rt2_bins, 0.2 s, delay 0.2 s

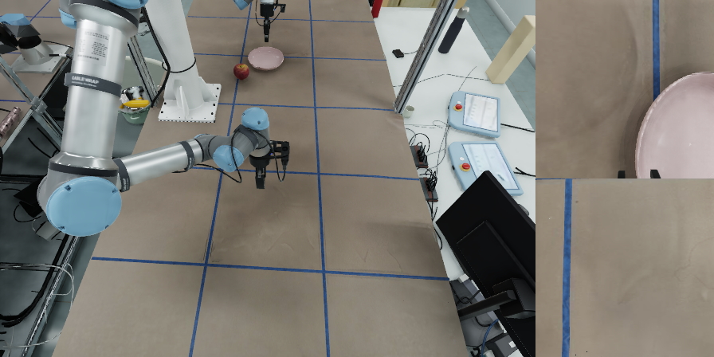R 374 -501 95, 5 2 -100, 0 -100 -2, 87. L 341 454 67, 0 -38 -93, -1 -93 38, 25. Camera 426 -1123 1004, -3 56 -83, 100 5 0

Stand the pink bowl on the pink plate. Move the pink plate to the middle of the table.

0 108 149 129 138 132 127 0 128 128 128 128 128 128 183
